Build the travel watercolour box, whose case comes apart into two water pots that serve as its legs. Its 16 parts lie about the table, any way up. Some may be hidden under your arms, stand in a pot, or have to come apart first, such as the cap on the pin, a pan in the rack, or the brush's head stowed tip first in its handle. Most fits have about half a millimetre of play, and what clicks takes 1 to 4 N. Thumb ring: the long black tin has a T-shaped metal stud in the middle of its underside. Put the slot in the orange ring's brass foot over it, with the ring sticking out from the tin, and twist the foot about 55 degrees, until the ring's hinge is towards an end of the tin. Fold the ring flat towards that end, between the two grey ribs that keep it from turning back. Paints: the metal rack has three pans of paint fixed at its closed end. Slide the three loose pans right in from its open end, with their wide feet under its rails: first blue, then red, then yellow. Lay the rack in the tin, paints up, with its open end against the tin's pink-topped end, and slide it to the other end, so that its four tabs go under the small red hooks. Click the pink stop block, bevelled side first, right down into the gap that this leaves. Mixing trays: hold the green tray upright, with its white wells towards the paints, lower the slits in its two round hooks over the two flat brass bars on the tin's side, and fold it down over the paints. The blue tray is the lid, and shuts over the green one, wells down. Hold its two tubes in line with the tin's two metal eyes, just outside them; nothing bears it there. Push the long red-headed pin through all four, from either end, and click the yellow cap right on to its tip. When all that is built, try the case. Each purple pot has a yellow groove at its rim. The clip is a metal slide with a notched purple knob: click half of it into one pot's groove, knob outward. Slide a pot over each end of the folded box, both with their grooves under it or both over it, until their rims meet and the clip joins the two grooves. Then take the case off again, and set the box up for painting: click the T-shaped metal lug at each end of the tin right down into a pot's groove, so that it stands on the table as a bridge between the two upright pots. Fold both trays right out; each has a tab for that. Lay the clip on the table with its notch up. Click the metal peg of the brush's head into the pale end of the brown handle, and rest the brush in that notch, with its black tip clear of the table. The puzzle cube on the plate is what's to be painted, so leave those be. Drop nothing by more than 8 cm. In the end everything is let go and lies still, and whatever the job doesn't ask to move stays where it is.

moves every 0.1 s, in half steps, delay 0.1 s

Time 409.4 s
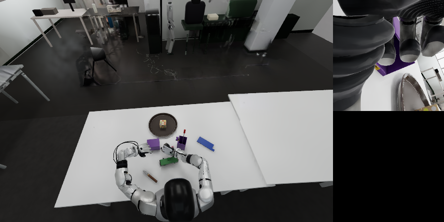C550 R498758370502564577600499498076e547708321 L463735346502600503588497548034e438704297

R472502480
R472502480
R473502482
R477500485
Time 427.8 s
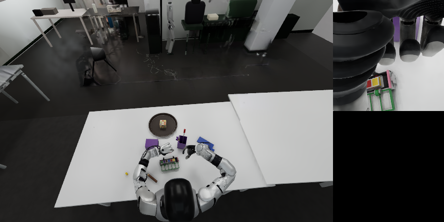C550 R529729341446564446522448417048e581695306 L503752360527589536591464521015e456719306

R487498491504530531500 L500468478487500455490
R485496492504532531500 L497472477485498456490
R486496494503532532500 L497472477485498456490
R485494492503532532500 L497472477485498456490
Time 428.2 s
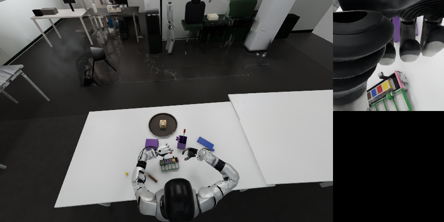C550 R528730339425553460513452413049e585699301 L504747356550582529578443525015e454721303

R486496494503532532500 L497472477485500456490
R483494493503532532500e512530470 L497472475485500456490
R483494493503532532500e510532471 L498472474485500456490
R484492495504532531500 L500472473485500456490
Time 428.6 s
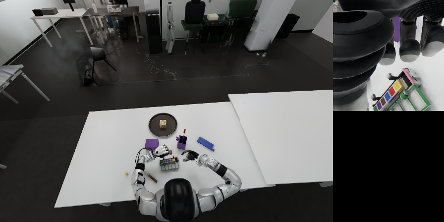C550 R526731338410538477503453412049e588704295 L503742352569568523561427531015e453724301

R482492495504530531500 L500470473485500456490
R482494495503530532500 L498470474485500456490
R481496494502532530500 L498470474485500456490
R481498494502532530500 L501468475487500455490
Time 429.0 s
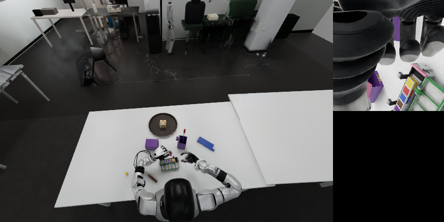C550 R523732338402520497493454411049e588710290 L503737348585550518541417539015e453727297

R479498495502532530500 L501470475488500457490
R479500495503532530500 L501472475489500459490
R476502496503532528500 L501478479490500467490
R473502495503532528500 L500482482492500475490
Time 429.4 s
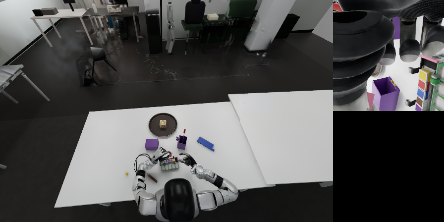C550 R520732338402501518483452414049e585720287 L503732344594529516519413546015e454731293

R471502496501528524500 L501490488496502487490
R472504494500522518500 L503496492497502495490
R477504494500516513500 L504502494
R481506494499510507500 L504502494
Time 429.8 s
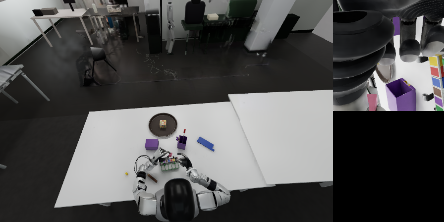C550 R515731339408486535476450417049e578730285 L503730343596522516512413548015e455732292

R482504495 L502504495
R482504495499502503500 L502504495
R480502496 L501504497
R482502495 L503504496
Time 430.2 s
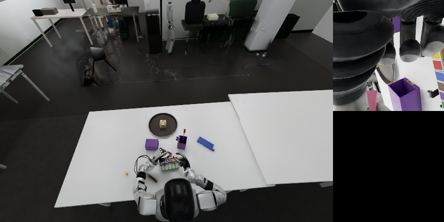C550 R513731340410483540473449418049e574734286 L503730343596522516512413548015e455733291

R488500493 L501502497
R490502489
R492502488
R493502490
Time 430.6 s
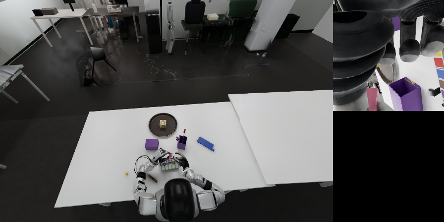C550 R512731340410483541473449419049e573735286 L503730342596522515512413548015e455733291

R493500490
R493500490
R494500492
R496500493
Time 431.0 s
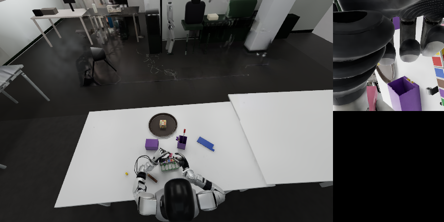C550 R511732339410483540473449418049e573735286 L503730342596522515512413548015e455733291

R498500496
hold
hold
hold
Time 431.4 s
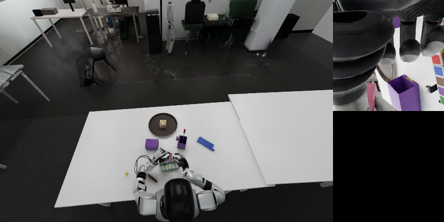C550 R511731339410483539474449418049e573735286 L503730342596522515512413548015e455733291

R493498504499502503500
R486496507497502504500
R488498508
R490502507
R487500506
